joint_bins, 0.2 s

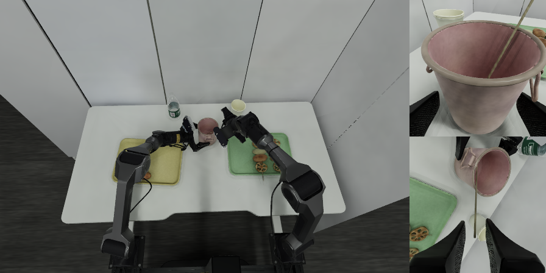R joints 28 109 -92 -9 47 -93, 444 -93 196, 51 16 -84, 68 52 51, 25. L joints -14 141 -91 84 -50 -49, 490 10 44, 31 -86 -40, -94 -34 1, 98. Camera -96 30 1034, 50 -2 -86, -2 -100 2

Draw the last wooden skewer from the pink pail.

128 131 128 128 126 128 66 126 130 124 128 130 125 255
